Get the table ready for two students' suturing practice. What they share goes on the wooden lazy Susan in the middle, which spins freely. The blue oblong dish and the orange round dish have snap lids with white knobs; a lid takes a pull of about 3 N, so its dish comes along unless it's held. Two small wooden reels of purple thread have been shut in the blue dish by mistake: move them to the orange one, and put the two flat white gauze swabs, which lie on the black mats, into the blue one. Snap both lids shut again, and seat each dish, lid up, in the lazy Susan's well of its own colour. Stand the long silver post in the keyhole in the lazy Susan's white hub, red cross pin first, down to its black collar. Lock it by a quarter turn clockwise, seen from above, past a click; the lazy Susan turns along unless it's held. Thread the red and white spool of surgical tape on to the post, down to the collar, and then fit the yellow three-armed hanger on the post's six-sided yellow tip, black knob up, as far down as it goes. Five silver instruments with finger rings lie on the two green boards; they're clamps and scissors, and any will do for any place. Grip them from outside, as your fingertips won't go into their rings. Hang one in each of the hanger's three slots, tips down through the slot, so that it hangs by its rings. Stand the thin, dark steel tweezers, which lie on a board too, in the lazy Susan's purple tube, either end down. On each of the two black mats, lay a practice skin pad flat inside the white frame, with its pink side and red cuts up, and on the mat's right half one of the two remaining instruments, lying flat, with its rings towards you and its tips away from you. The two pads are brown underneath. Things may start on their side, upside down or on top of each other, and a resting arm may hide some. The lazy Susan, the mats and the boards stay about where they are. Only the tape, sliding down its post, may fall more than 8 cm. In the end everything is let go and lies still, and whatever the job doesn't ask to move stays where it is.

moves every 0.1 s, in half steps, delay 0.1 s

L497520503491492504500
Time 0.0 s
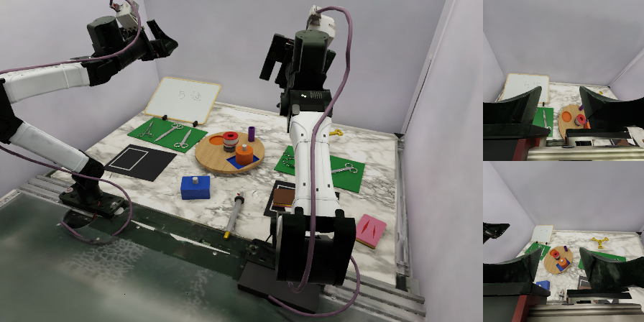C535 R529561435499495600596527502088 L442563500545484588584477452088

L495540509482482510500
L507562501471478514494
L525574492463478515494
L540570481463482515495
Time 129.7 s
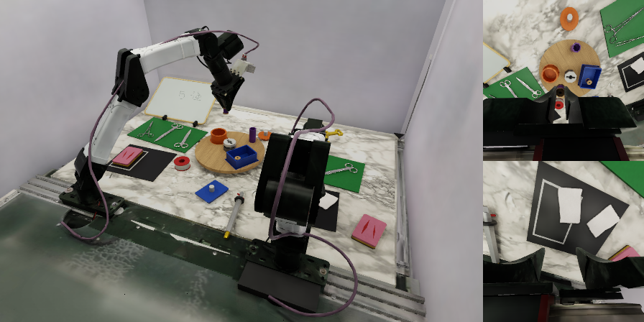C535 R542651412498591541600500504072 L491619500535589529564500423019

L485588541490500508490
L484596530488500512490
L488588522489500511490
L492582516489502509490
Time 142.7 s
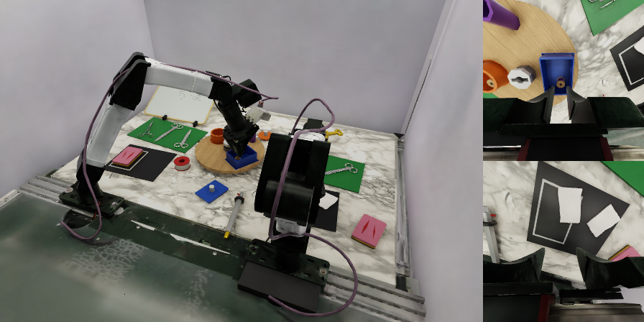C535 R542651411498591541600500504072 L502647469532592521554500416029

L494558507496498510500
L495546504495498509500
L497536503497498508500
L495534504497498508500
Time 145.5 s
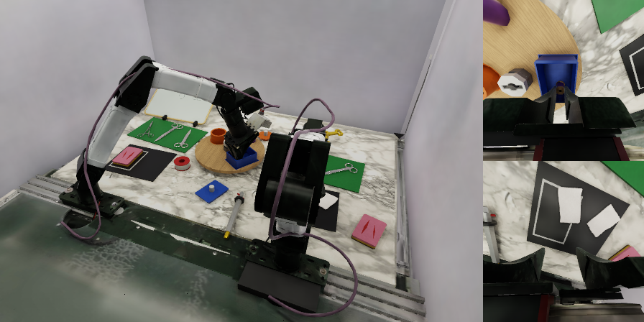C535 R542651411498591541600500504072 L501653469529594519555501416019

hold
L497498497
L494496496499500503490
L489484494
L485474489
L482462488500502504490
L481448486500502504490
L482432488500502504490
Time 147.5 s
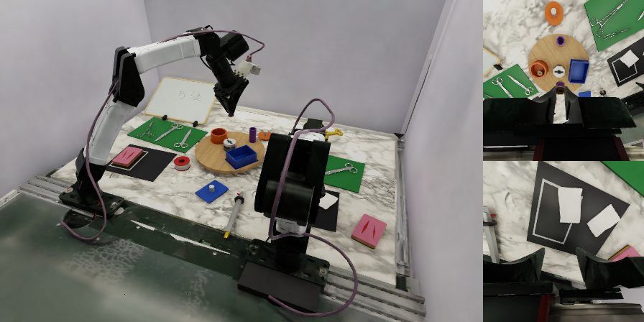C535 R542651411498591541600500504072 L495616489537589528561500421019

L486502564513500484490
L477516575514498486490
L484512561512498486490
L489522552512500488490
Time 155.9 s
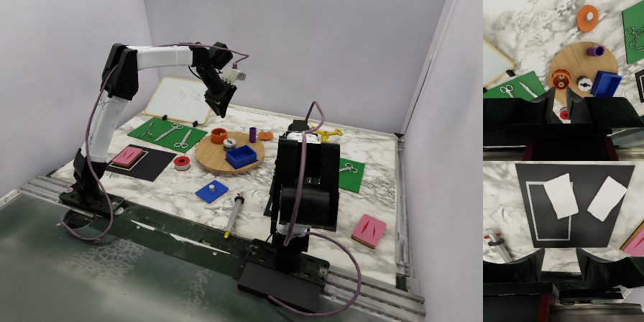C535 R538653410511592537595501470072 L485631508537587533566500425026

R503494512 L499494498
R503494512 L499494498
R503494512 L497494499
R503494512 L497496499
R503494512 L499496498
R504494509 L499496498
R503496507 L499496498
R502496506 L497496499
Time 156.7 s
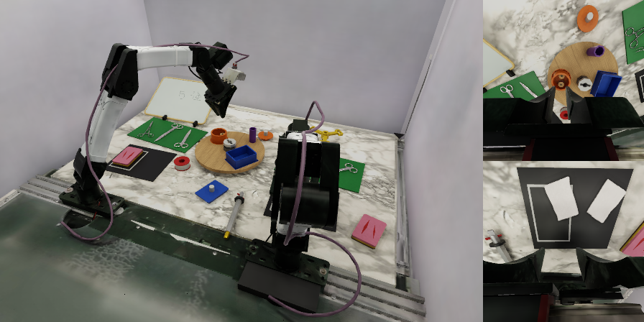C535 R538653411511592538595501470072 L485631508537587533566500425026

R502496504 L497496499
R501496502 L499496498
R503496501
hold
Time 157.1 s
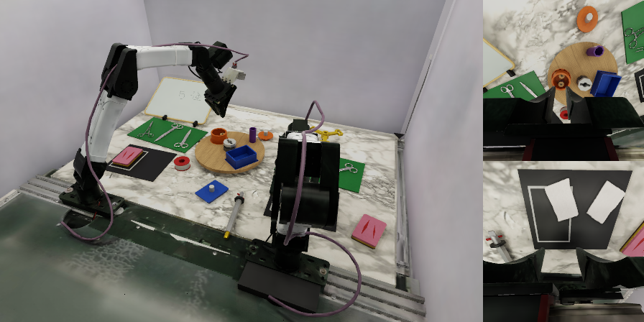C535 R538653411511592539595501470072 L485630508537587533566500425026

hold
L498504501
hold
hold
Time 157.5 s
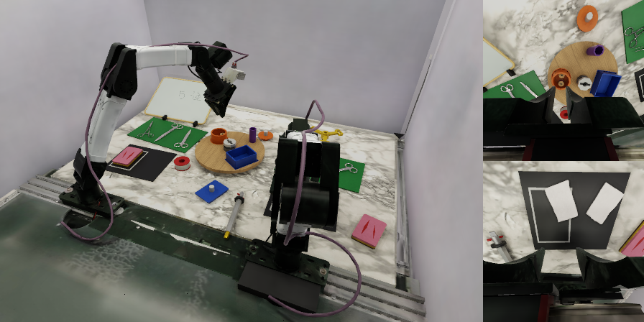C535 R539652412511591539595501470072 L485630508537587533566500425026

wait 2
R502506510504502498500
R506510519508502499500
R509520527508502499500
R510530528508500499500
R507544517503500501500
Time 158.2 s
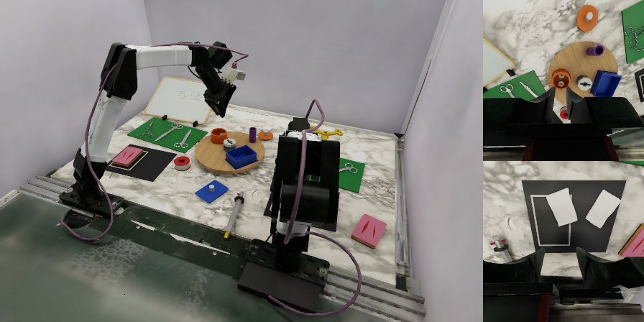C535 R539652415512590542595501470072 L485630508537587533566500425026

R505550507498500501500
R504548498
R500544496494498502500
R501538491
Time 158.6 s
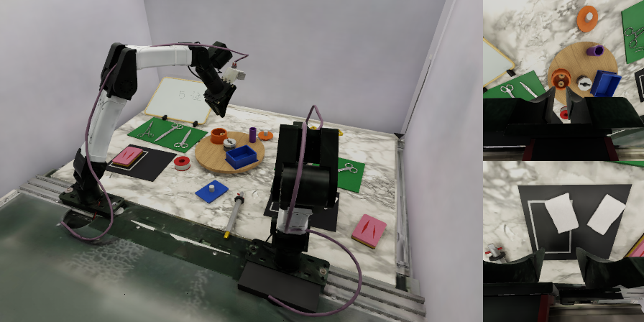C535 R540657417513590542595501469072 L485630508537587533566500425026

R499538487494498502500
R498532486
R496530484494498502500
R498530484493498503500
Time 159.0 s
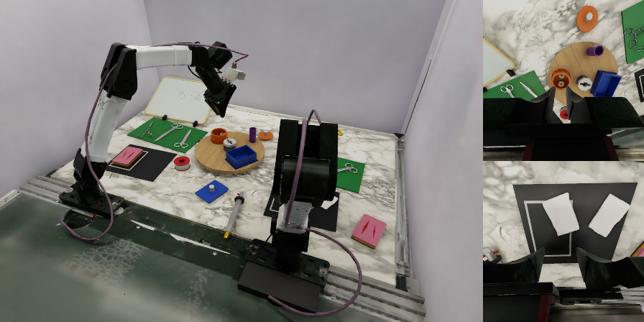C535 R540659417513590541595501468072 L485630508537587533566500425026

R498524484494498502500
R498520484494498502500
R498516484
R496516484
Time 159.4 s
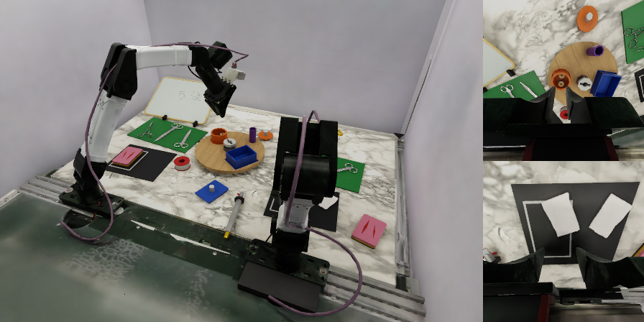C535 R541660417513591540595501468072 L485630508537587533566500425026

R496516484
R496516484
R496516484
R496516484
R496514486
R498510490
R498504496
R498504496
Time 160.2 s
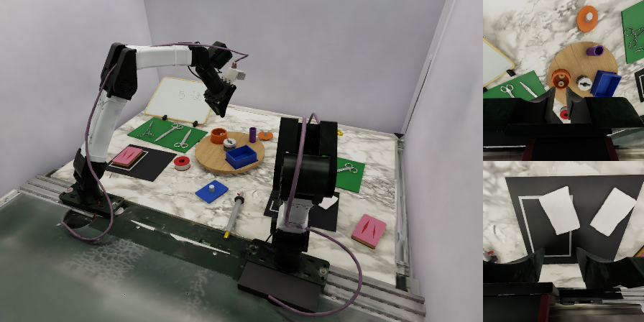C535 R540662416512591539595501468072 L485630508537587533566500425026

R498504496
R498504496
R498504496
R498504496
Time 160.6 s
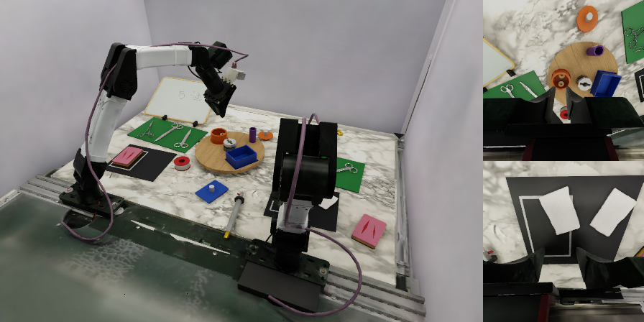C535 R540661416512591540595501469072 L485630508537587533566500425026

R498504496
R499504498
R499504498
R499504498
R498504496497500499460
R498504496497500499460
R497504497498500501460
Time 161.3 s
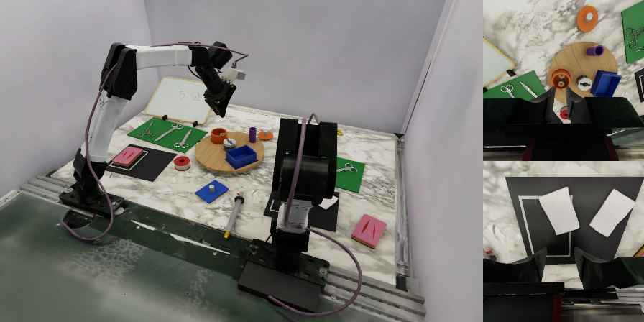C535 R541662416513591540595500469049 L485630508537587533566500425026

R496504495496502502465
R495504493496502502469
R495504493497502503486
R492500492
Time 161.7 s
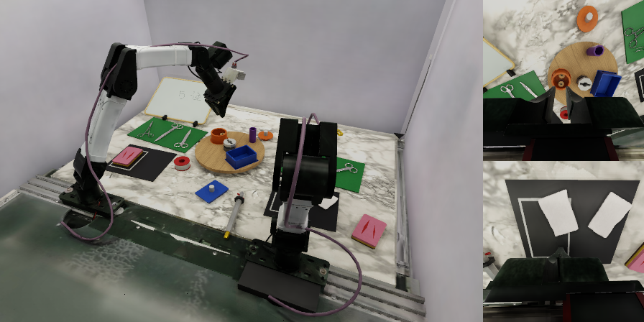C535 R541661416514590541595499469000 L485630508537587533566500425026

R492500492
R492500492
R492500492
R492500492
R492500492
R492500492
R495500493
R498500494
R500500496
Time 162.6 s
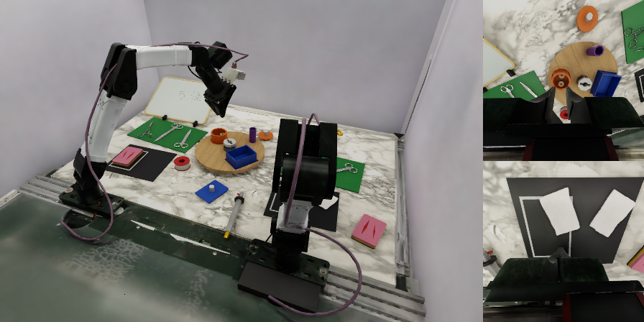C535 R540662416512591540595501469000 L485630508537587533566500425026

R500500496
hold
R498494486491500499500
R497488473487500501500
R495474472489500500500
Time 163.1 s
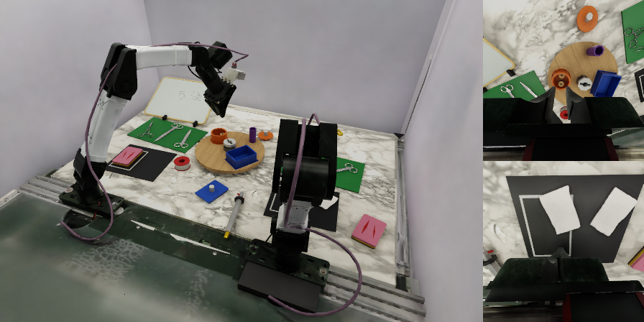C535 R540662415511592539595501469000 L485630508537587533566500425026

R494458476495500498500
R501442497505500496540
R505430517516500491540
R508436529518498492540
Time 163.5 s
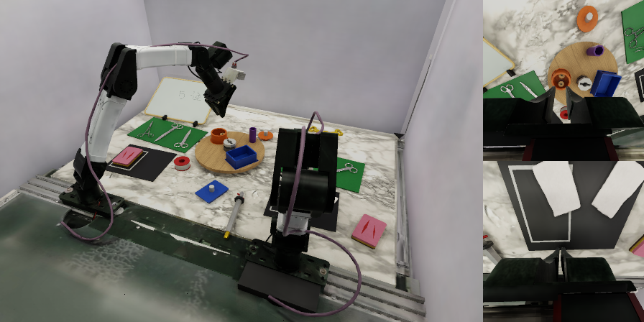C535 R538658408509594532595502468022 L485630508537587533566500425026

R508448529518498490535
R509466527514498492531
R508478529512498493519
R509480531512498493500
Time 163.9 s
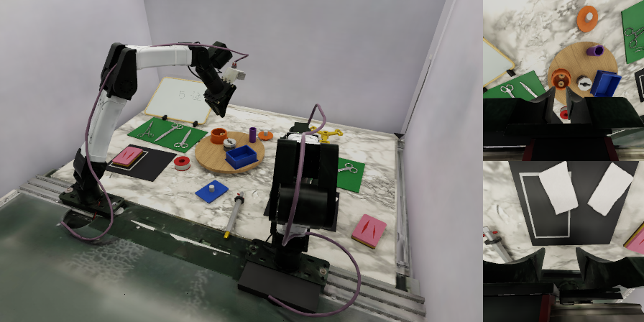C535 R538654407509594534595502468072 L485630508537587533566500425026

R509480533512498493500
R509480533514498492500
R510480535514498492500
R510480535514498492500
R510480535514498492500
R510480535514498492500
R511482532512500493500
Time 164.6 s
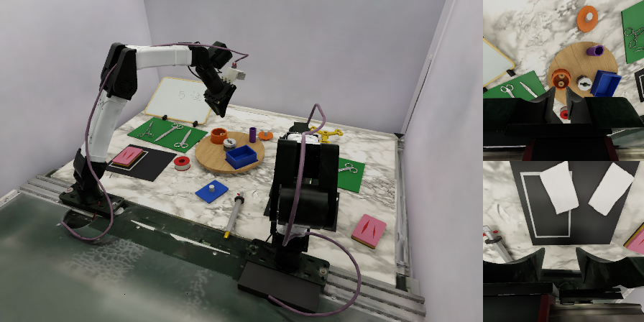C535 R538654408509593535595502468072 L485630508537587533566500425026

R512486523508500494500
R509494511505500496500
R505498502
hold
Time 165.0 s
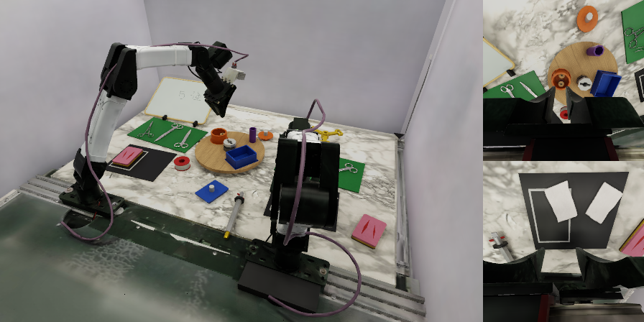C535 R539651412512591539595502468072 L485630508537587533566500425026

R503502497
R500502496
R500502496
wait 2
R498502496
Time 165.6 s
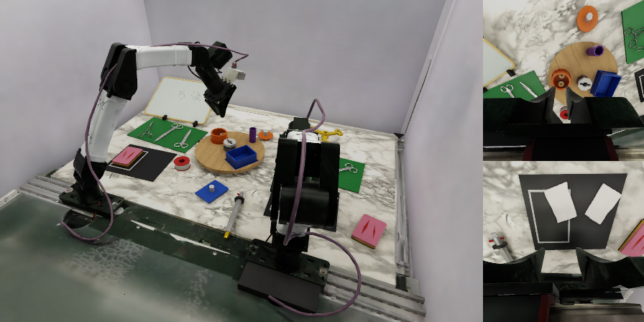C535 R539651412512591539595501469072 L485630508537587533566500425026

R498502496
R498502496
R498504496
R500508506503500501500
R505512517506500500500
R506522526506500500500
R507534527506500500500
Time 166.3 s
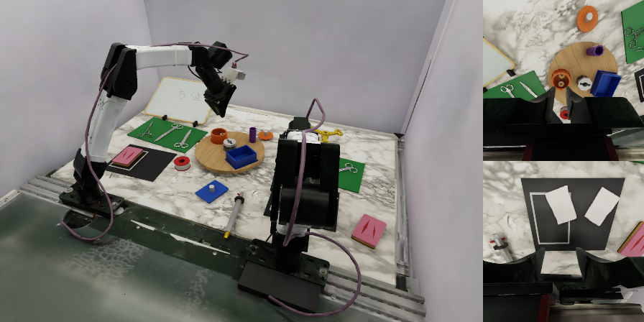C535 R539651413512590542595501469072 L485630508537587533566500425026

R507546517501500502500
R505546511
R503540507499500503500
R500534506
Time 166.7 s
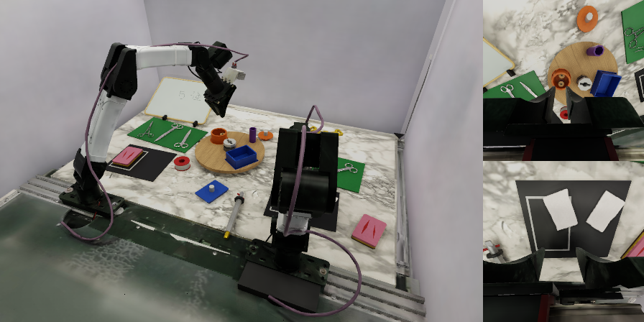C535 R540657415513590541595500469072 L485630508537587533566500425026

R499530503499500503500
R499528498497502503500
R498524496
R498522496
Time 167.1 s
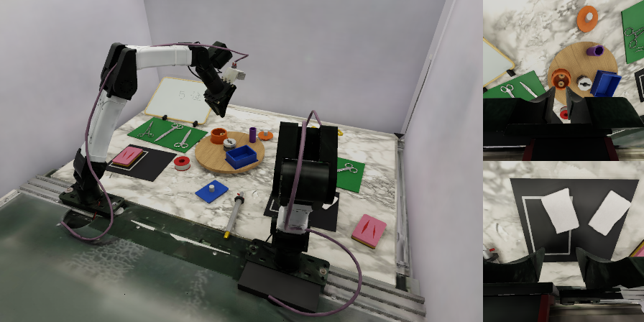C535 R540660416513591540595500470072 L485630508537587533566500425026

R497522493497502503500
R498516494
R498510494
R498506496
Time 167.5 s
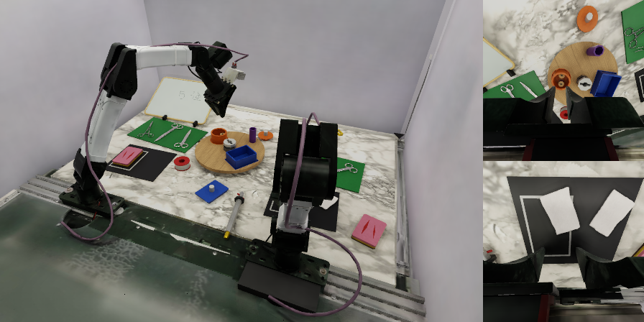C535 R540661416512591540595500470072 L485630508537587533566500425026

R498506496
R498506496
R498506496
R498506496
R498506496
R498506496
R498506496
R497504499
R497504499
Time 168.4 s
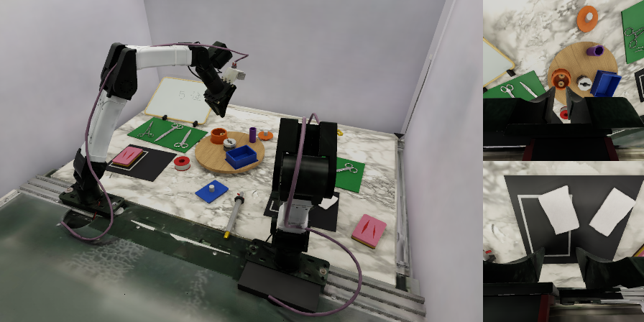C535 R541662416512591539595500469072 L485630508537587533566500425026

R497502499
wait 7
R499502498500500500460
R499502498500500500460
R498502496500500500460
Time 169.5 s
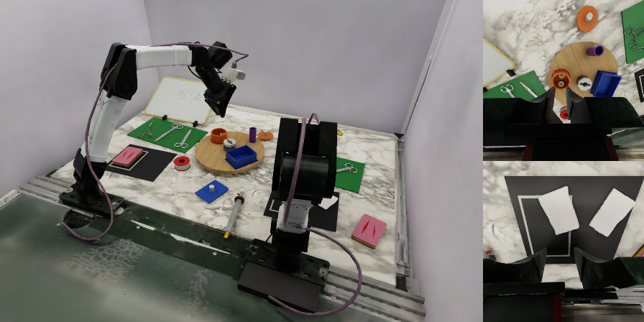C535 R541662416512591539595500469048 L485630508537587533566500425026

R498504494498500501466
R498502494498500501470
R496502495499500503486
R493504494
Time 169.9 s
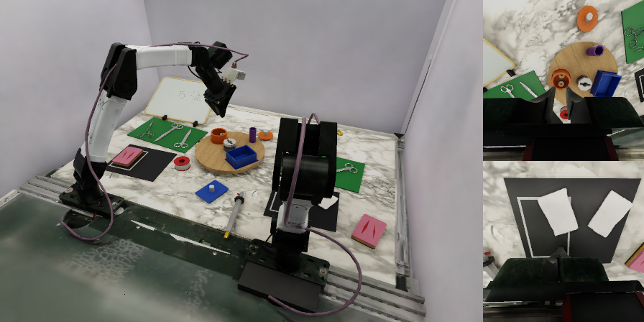C535 R541662416513591540595499469000 L485630508537587533566500425026

R493504494
R493502494
R495504493
R493502494
R494502496
R496502495
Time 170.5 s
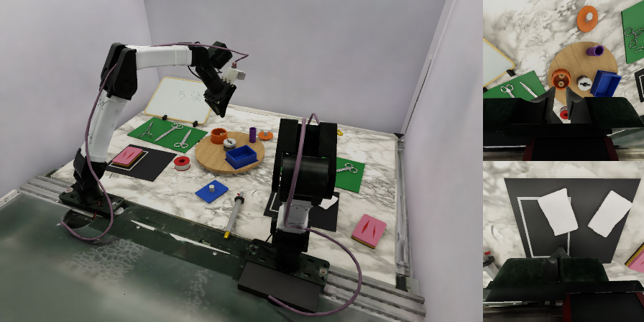C535 R541662416513591540595500469000 L485630508537587533566500425026

R496504495
R496502495
R496502495
R496502495
R498502494
R498502494
R498502494
R498502494
R498502494
R495498483492500501500
R493492468486500502500
R491476467487500501500
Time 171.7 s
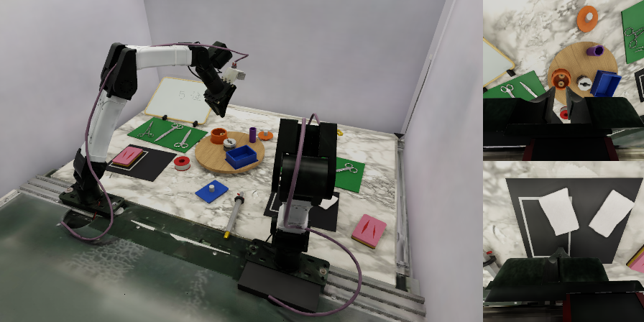C535 R541662416512591540595501469000 L485630508537587533566500425026

R495460467488502498500
R505444481497502493540
R512426508510500487540
R519426529520500485540
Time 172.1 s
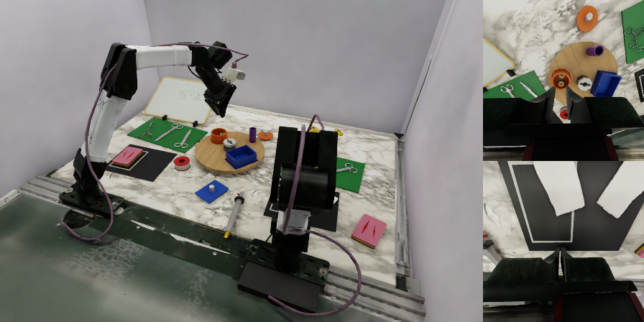C535 R537660407506595531595504468022 L485630508537587533566500425026

R521434535522500484535
R522454532515500485531
R521466530512500486519
R522468536514500486500
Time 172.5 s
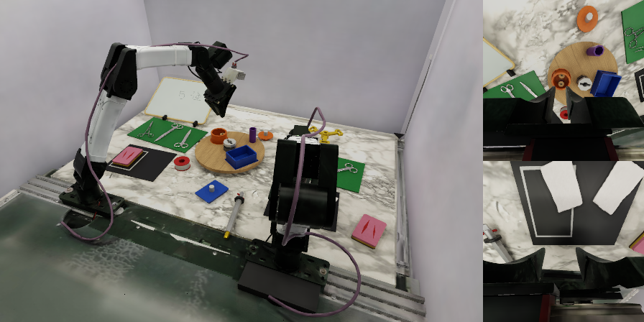C535 R536656407507594533595505469072 L485630508537587533566500425026

R522466538515500485500
R523466540515500485500
R523466540515500485500
R525466539515500485500
R525466539515500485500
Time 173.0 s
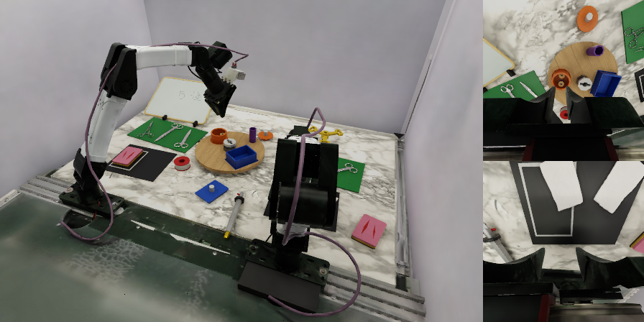C535 R536656407506594533595505469072 L485630508537587533566500425026

R524468536515500485500
R520476528512500486500
R516488517509500490500
R511492511506500493500
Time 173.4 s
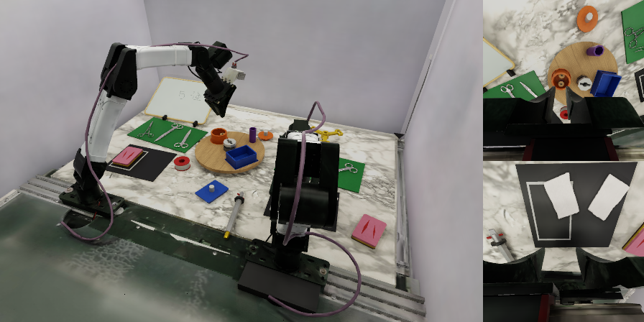C535 R538652410510592537595502468072 L485630508537587533566500425026

R507496506
R503498503
hold
hold
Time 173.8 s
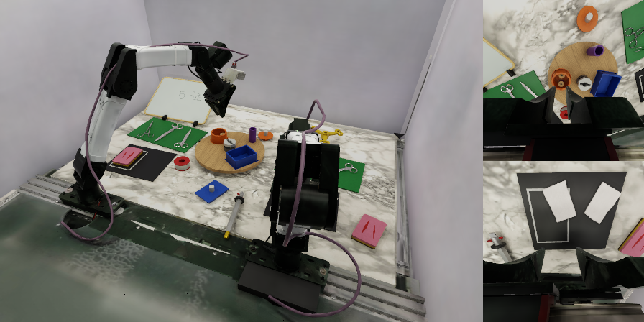C535 R539652411513591539595501468072 L485630508537587533566500425026

hold
hold
R502506510503500501500
R505510522506500500500
R507520527509498501500
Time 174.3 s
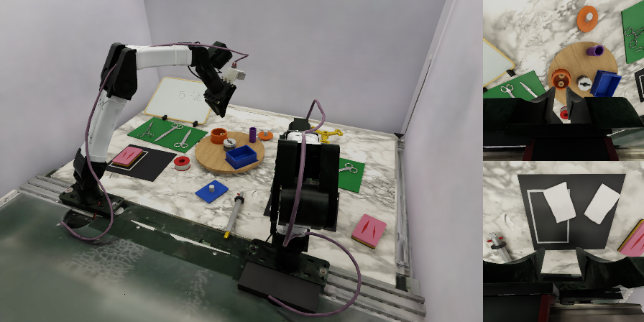C535 R539651412513591540595500469072 L485630508537587533566500425026

R505532528507498501500
R502544516501498502500
R499552503495500504500
R496550495493500505500
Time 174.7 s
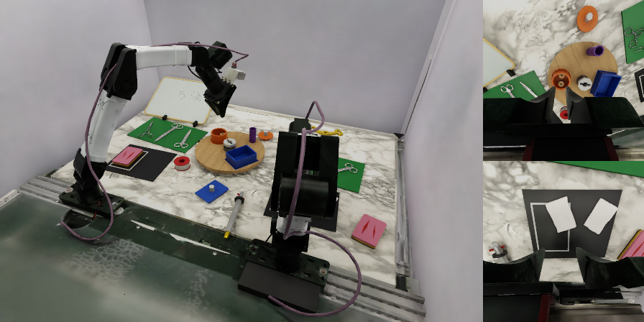C535 R541654417514589544595500470072 L485630508537587533566500425026

R496544491493500505500
R495540489493500505500
R496538486492500506500
R496534484492500506500
